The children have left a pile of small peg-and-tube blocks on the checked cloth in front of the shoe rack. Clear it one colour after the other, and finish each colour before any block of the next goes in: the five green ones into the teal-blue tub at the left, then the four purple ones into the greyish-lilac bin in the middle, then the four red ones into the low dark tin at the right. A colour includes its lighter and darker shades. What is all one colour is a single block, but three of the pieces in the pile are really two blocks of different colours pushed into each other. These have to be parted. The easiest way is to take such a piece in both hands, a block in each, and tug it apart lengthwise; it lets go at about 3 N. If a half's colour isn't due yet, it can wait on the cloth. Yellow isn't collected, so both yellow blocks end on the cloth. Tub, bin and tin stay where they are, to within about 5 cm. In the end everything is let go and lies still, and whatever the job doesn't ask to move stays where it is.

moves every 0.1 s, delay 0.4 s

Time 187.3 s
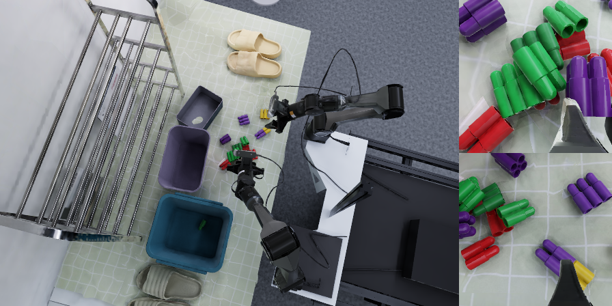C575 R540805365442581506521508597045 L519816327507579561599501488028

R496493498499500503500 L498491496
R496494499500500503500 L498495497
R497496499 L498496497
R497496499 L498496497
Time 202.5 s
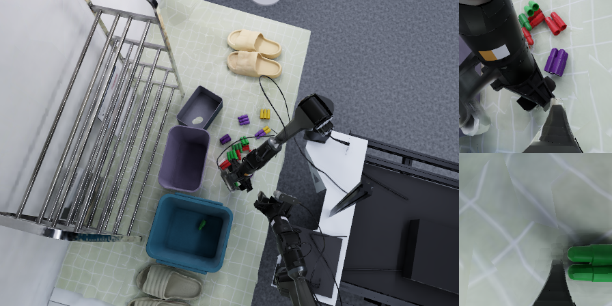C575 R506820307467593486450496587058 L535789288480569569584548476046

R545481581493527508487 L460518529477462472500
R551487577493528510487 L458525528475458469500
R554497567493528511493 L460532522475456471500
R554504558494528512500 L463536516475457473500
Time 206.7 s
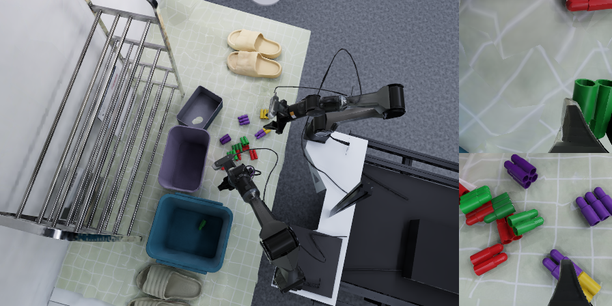C575 R538803364438578504518509598045 L507813305496600508587500549027

L500490502
L500492502
L500494501
L500497501
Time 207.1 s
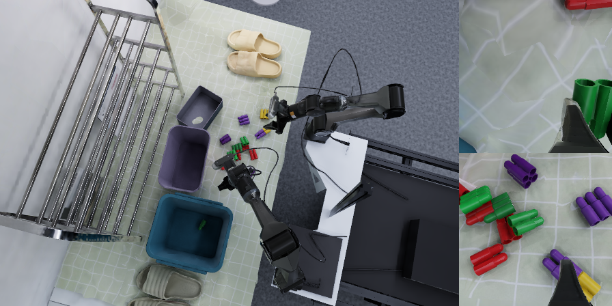C575 R538803364438578504518509598045 L507811305496600508587500549027

hold
hold
hold
R495496496500498497513 L496491497502500501490
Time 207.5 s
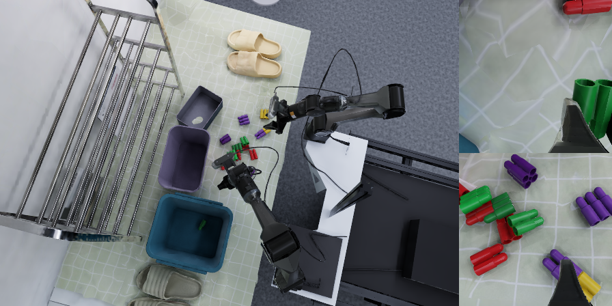C575 R538803364438578504518509598045 L507809305495599509587500549027

R490493492500495495513 L492483495503502503490
R475487481501488488507 L482463484507505507490
R463484471502482483500 L472449474509508510490
R453488458504477478500 L462446458508512513490
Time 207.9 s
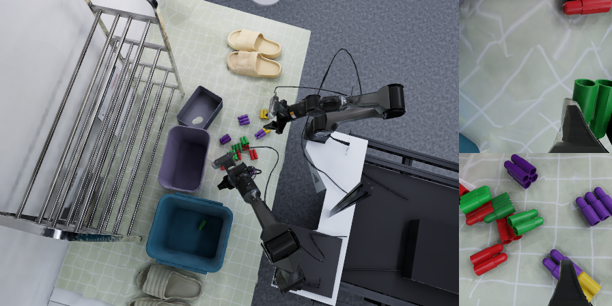C575 R538803364438578504518509598048 L507808306495599509587500549027

R449494449505475476500 L458450447505514515490
R453503445506476476500 L454470436497517514490
R460510445507477477500 L452487431491518513490
R473512457506483483500 L454513429485520507490
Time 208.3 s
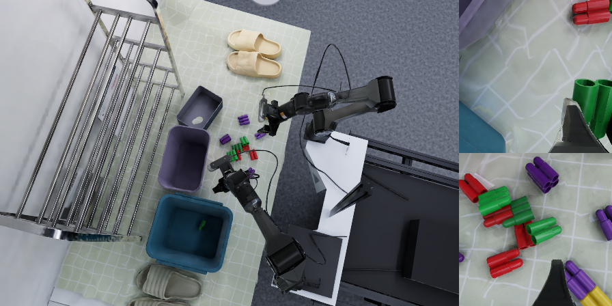C575 R529799358448585498506505600058 L500795301488597519589502546027

R484512469505487487500 L456530428482520502490
R493507484503493493500 L461550435481520495490
R498503493502496496500 L465565441481520490490
R500501497501498498500 L473576455483520486490
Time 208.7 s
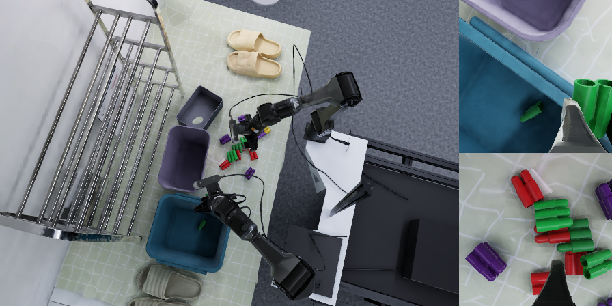C575 R513800341472596493481502598058 L484783281476595521593517532027

L478580465486521485490
L483572479490518488490
L485562488493516491490
L489542495496512495490
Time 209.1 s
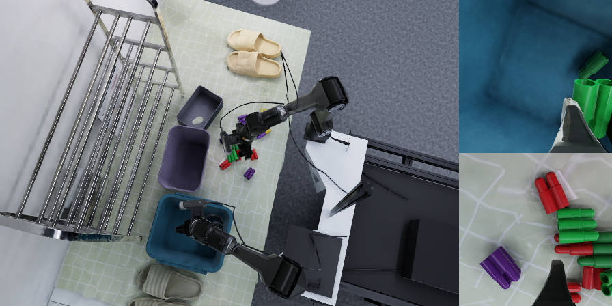C575 R510803336479598494474501597058 L470796260483598507598516509027

L491527498497509498490
L494515498498506499490
L496508498498504500490
L497506498
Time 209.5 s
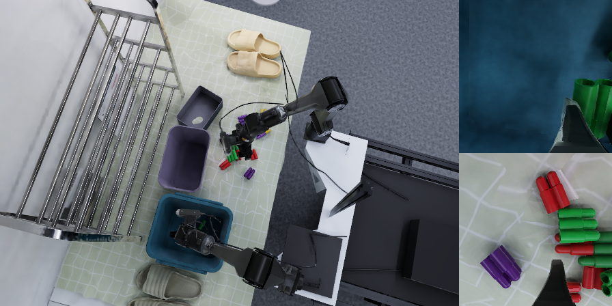C575 R510803335480598494474500596058 L466818252499600498600501490027

L498505498
L498505498
L499505498
L499504499
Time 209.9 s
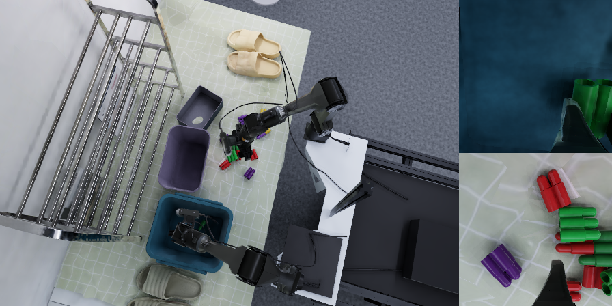C575 R510803335480598494473500596058 L465822252500600497599499486027

L499503499
hold
hold
hold
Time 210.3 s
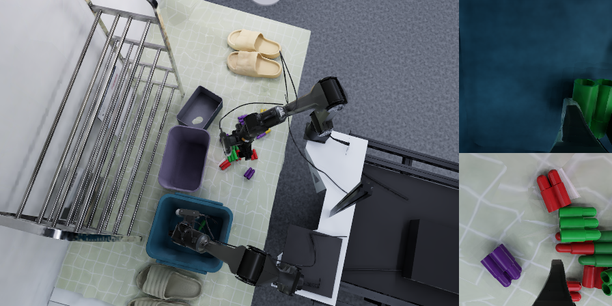C575 R510803335480598494473500596058 L464823252500600497599499485027

hold
R498508500499501500500 L500500500500500500517
R496517500498502500500 L500499500500500500517
R492531499498503500500 L500499500500500500515
R491542499498503500500
R491544499499503499500 L501492501
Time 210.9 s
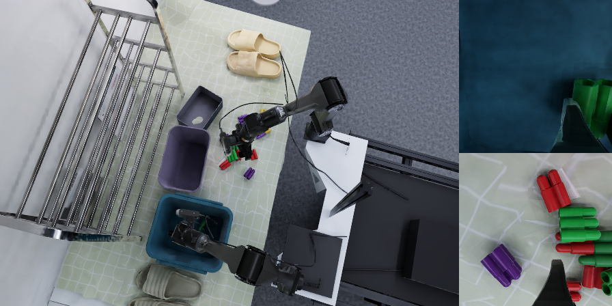C575 R510803335481598494473500596058 L464823252500600496599499484028

R492541500499503500500 L501486501
R494529501 L505468506501500503500
R497520502498503501500 L510451511502501505500
R499511502 L522435520504502510500
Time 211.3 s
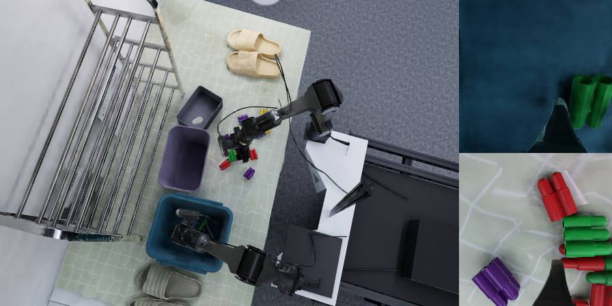C575 R507814334481598494473501596058 L464823252500600496599499484043

R500506502 L533428528506503512500
R500504503499502500460 L547431534508504513500
R501503503500502499460 L558439536509504512500
R501503503499502500460 L567454538510505509500
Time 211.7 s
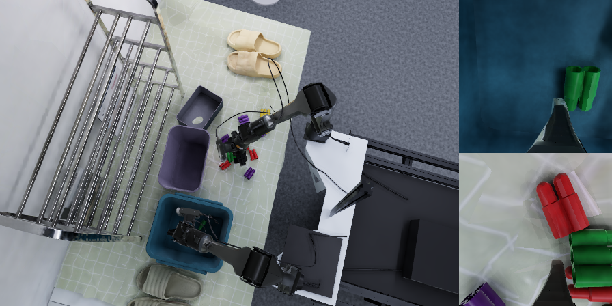C575 R506821334481598494474501596058 L465814254496600498598504482043

R501503503499502500460 L571464539511505507500
R501495502500501499460 L575481541511506503500
R501488501501499500460 L576493543512507501500
R502470500 L575508545512508498500
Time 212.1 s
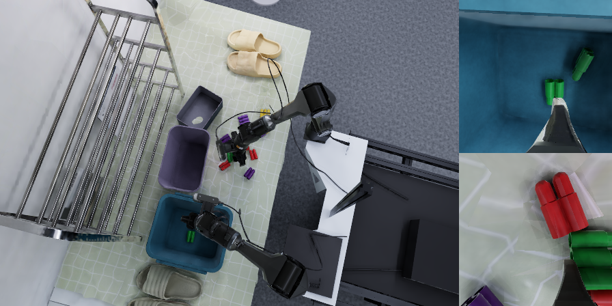C575 R506821334480598494474501597042 L478791266479597508595522477043

R501452500 L574517546513508496500
R500448500 L573524546513508494500
R501454501 L572528546513508493500
R502471501 L568528543513507492500
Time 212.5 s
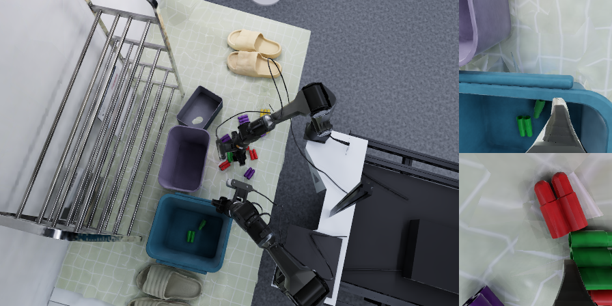C575 R506821334481598493475502597042 L503785280477595521591529471043

R502483501 L564528541513506491500
R501490500 L550523531510503492500
R500491500 L538516523508501493500
R499491500 L521509512504499495500
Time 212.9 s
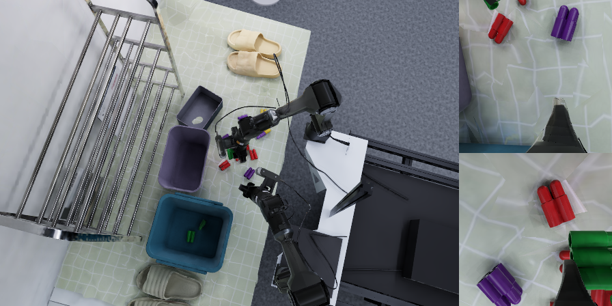C575 R506808334481598493474502597042 L527792295485592536589529463043

R499493500 L511505505502499497500
R499496500 L505503501
R500498499 L504503500
L503503499
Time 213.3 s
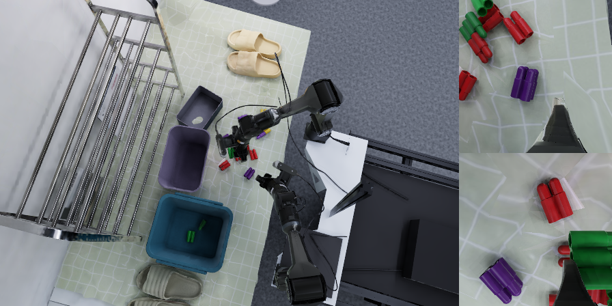C575 R506806334482598494474501597042 L542799305493589546588527461043

L503503499
L502502499
L502501500
hold
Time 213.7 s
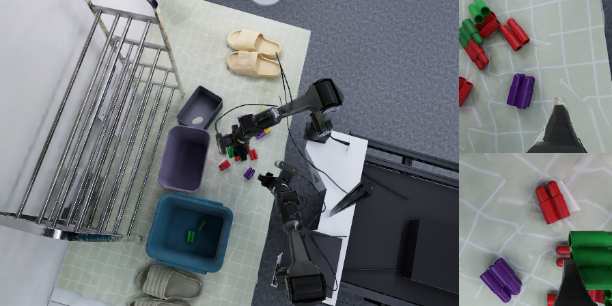C575 R506804334481598494474501597042 L543800306494588547588527461043

hold
hold
hold
R499505492499498501490 L497495495503499500500
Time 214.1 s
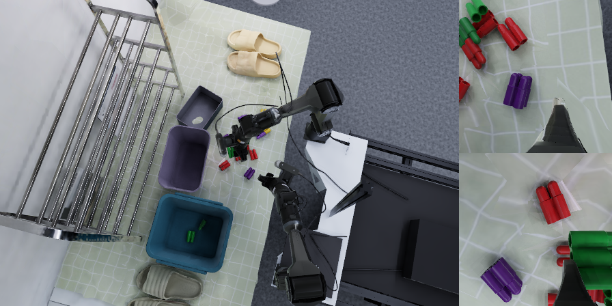C575 R506804334481598494474501597042 L543800306494588546589526462043

R498510484499497503490 L493489489505498501500
R497521466497494508490 L485477475513494502500
R498534452495492510490 L479466464519491503500
R500542446494491510490 L476465455523489505500
R502543446494490510490 L476467452524488506500
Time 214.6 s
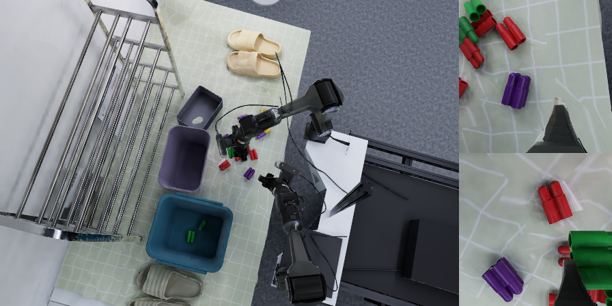C575 R506804333480598493473501596042 L544800305494588547589526462043

R502536457496492508490 L481476461520491506500
R502530467497493507490 L486483471515493505500
R502522480498495504490 L492490485509496504500
R502517489499496502490 L495493494505498503500
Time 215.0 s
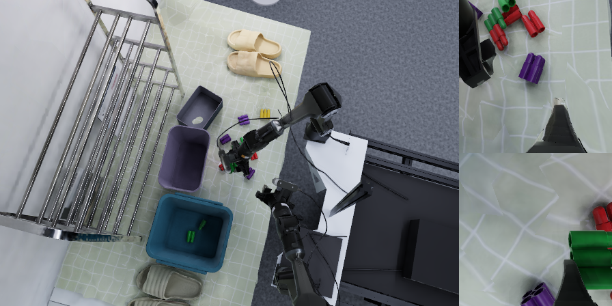C575 R506813318471595486464502593042 L539792293488577562591533477043

R502512496 L496495498502499502500
R502510499 L496495500
R503509500 L497495500
R503509501 L497495500
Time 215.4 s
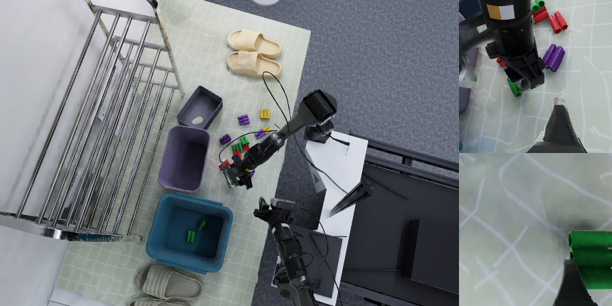C575 R506820307465591480457503590042 L536787284480567572591539489043

R503508501 L498495500
R503509501 L498496500
R503507501 L499497500
R502504500 L499498501
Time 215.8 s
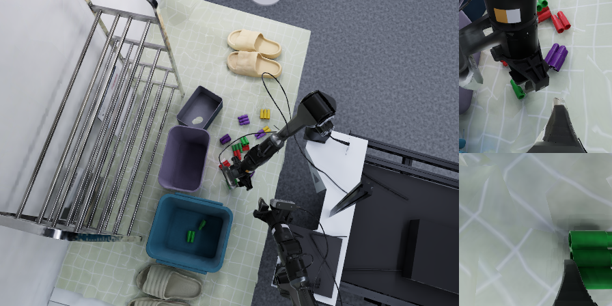C575 R506821306464591480456503590042 L535787283479566572591540490043

hold
hold
hold
hold
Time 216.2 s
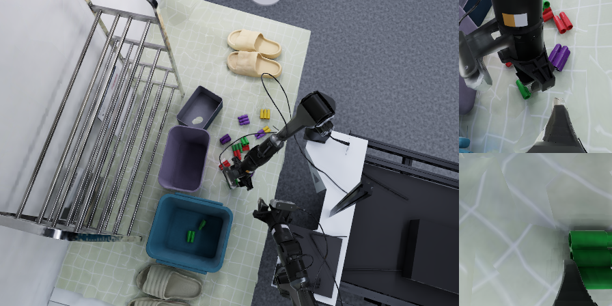C575 R506822307465591480455502589042 L535787283479566572591541490043

hold
hold
R500500500500500500518
R500500500500500500518 L500501499
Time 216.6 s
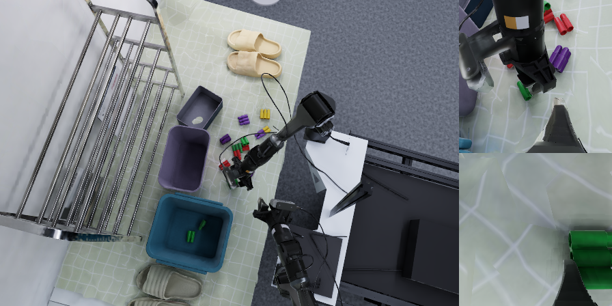C575 R506822307465591480455502589042 L534786284478565573590541490043

R500499500500500500515
R499498501
R500491503
R501485504
R504472519499504501500 L496501505496497497515
R506461534498508502500 L491502511493494493515
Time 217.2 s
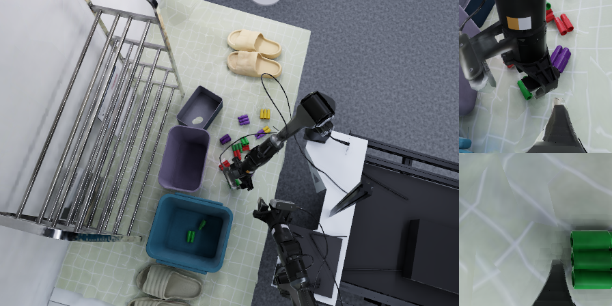C575 R507823307465592480455502589058 L534786284478565573591541490043

R511457558497514503500 L478505523485485485508
R514458575497519504500 L468512532478477477500
R524465584496523505500 L459524537473470473500
R532470585496524506500 L455534536471466471500
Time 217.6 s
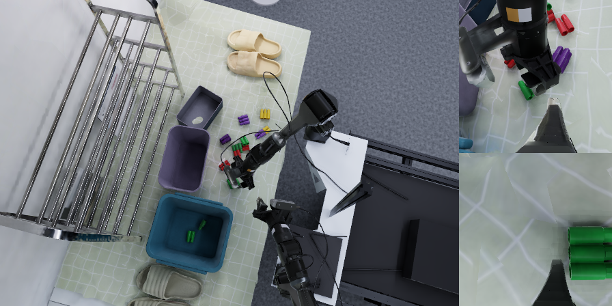C575 R508819308464591479456503590058 L534785284478566572591540491054

R542479581496526507487 L456543529471464473500
R549486577496527508487 L459548522471465475500
R553495567497527508493 L470541512477472482500
R554502559497527508500 L480532504482479487500
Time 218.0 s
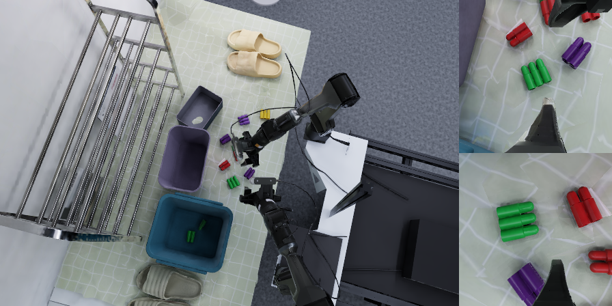C575 R514806331456588484476506597058 L522790296481586548598518507057

R542505541498521507500 L491518499490488493500
R531506528498516505500 L497508498495494496500
R516502514499509503500 L500503498498498498500
R508499508500505502500 L501501498
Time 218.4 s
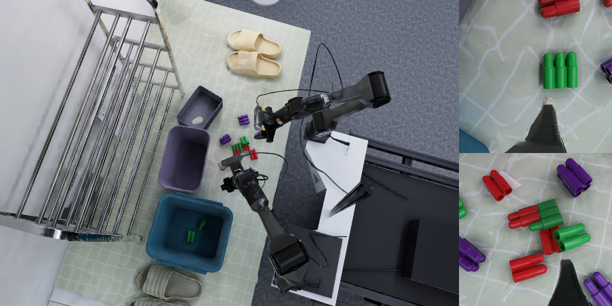C575 R530802355444583495504509600045 L509804304492598516592501539057

R503498504 L501501498
R502498504 L501501498
R501498503 L501501498
R501497503
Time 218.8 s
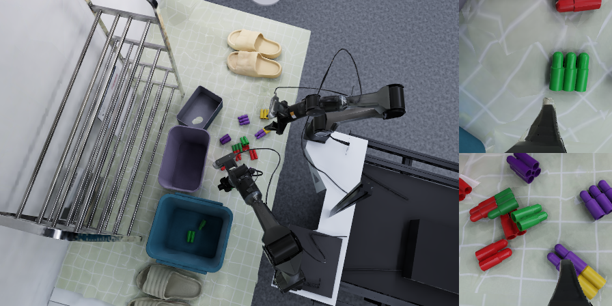C575 R539804363439579502519512597045 L507806305495599510589500545057

R500497503
R500498502
R500498501
R499498501
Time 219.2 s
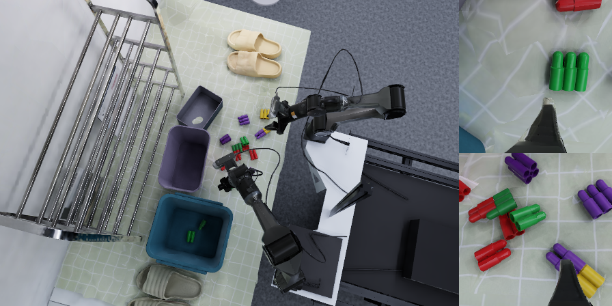C575 R540804364439579503521512597045 L507806304495599510589500546058

R499498500
R499498500
R499498500
R499498500
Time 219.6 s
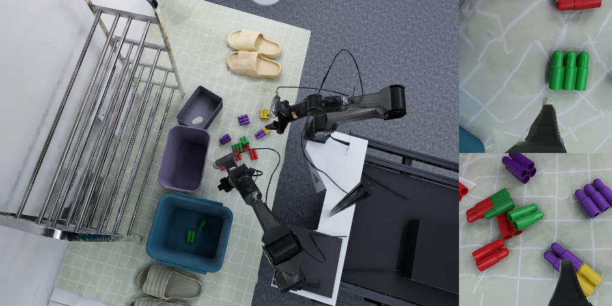C575 R540804364439579504521512597045 L507806304495599510589500546058

R499498499
hold
hold
hold
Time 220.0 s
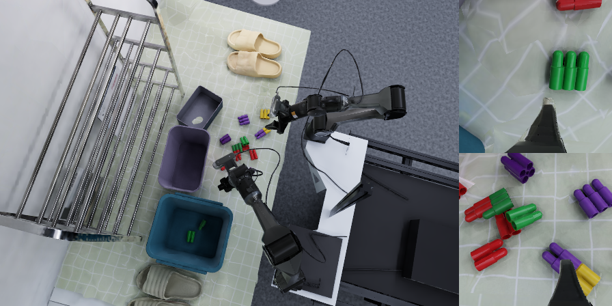C575 R540804364439579504521511597045 L507806304495599510589500546058

hold
L500509502499502501500
L500518503499504502500
L500533504499504502500
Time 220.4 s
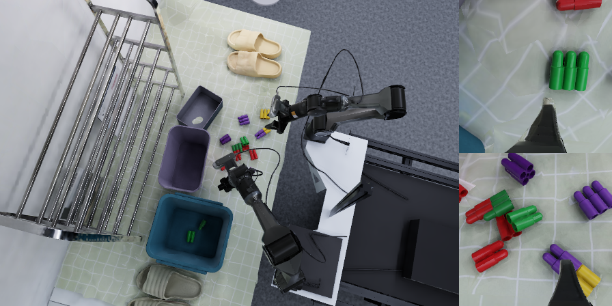C575 R540803364439579504521511597045 L507806304495599510589500546058

L498545505499504502500
L498546506500504502500
L498543506500504502500
L499530506500504502500
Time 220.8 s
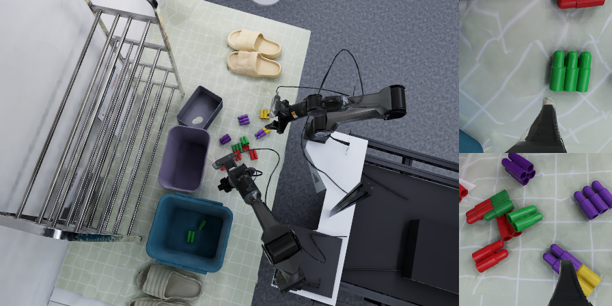C575 R540803364439579504521511597045 L507809304496600509589500546058

L499519505501504502500
L500509503501503502500
L501504502501503502500
L501503502500503502460
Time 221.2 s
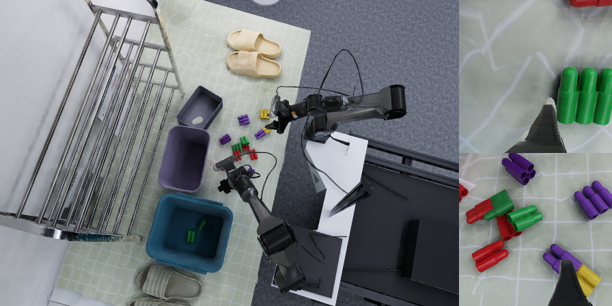C575 R540803364439579504521511597045 L507824305496600507589500545058

L501502501500503501460
L501503501500503501460
L501503500500503501460
L500494500500501500460
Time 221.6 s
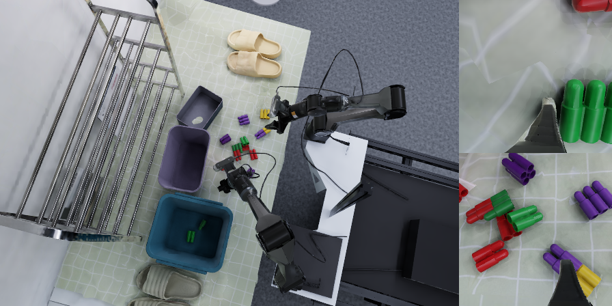C575 R540803364439579504521511597045 L507827306496600508589500545051

L499486500500498499460
L499468499
L499450500
L499446500
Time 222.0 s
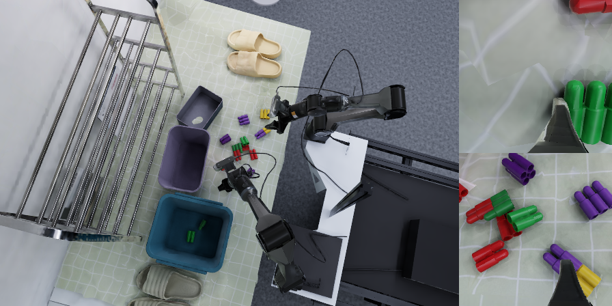C575 R540803364439579504521511597045 L507827306495600508590501544042

L499451500
L500468499
L500481499
L500489500
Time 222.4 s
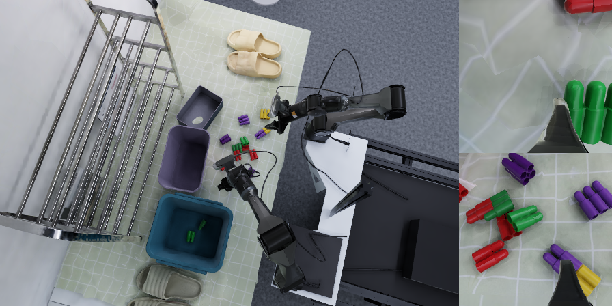C575 R540803364439579504521511597045 L507819306496600507590501544042

L499491501
L499491501
L499492501
L500494501
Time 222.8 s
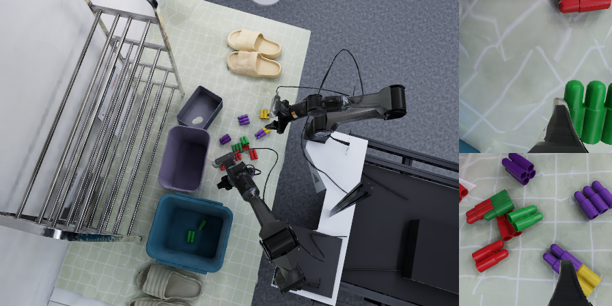C575 R540803364439579504521511597045 L507811305496600506590501544042

L500497500
hold
hold
hold
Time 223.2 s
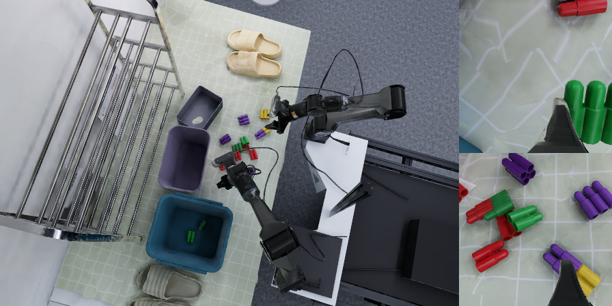C575 R540803364439579504521511597045 L506809306495600508590501544042

hold
R497499498503495498500 L497492497502498502490
R495497495505490495500 L493483494503497503490
R489496488513477490500 L486464483507492505490
R485496482519467486500 L479451471509487507490
R480497477524458483500 L473447453509480508490
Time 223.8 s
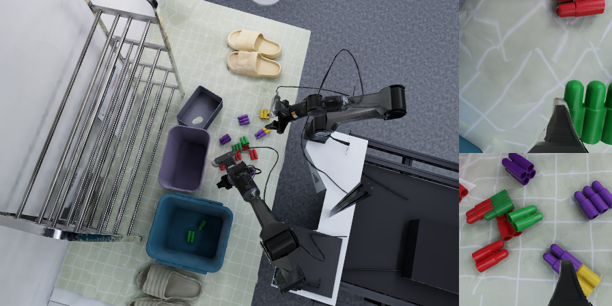C575 R540803364439579504521511597045 L506809306495600508589500545042

R478498476527452482500 L470451440508475508490
R476501473529449482500 L469471426503469506490
R476504471530448482500 L469488419499466504490
R476507468530448483500 L469512417493464501490
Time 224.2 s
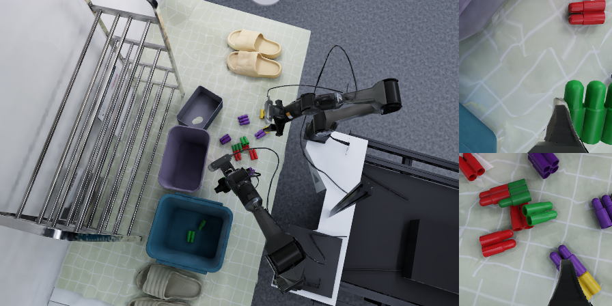C575 R535801360446584500496497600045 L502795301489598518584500554042

R476508467530448483500 L470527418488464498490
R477511464529448483500 L472547427484467495490
R479513461529448484500 L475559435481471492490
R483515461528451485500 L482571449480478489490
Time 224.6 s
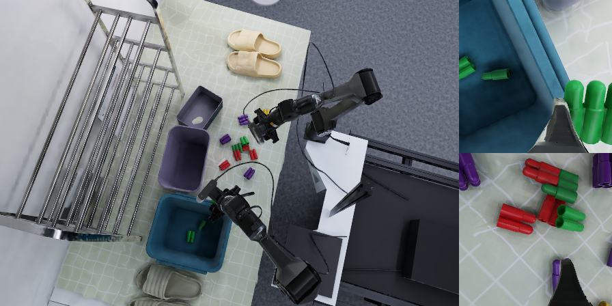C575 R525800349465594503435473571045 L491784275475596515556502583042

R485516462527454486500 L486576461481484488490
R490514472521466489500 L493568473485490489490
R495512481516475491500 L498559481488494490490
R499508492509487494500 L500541487492497493490
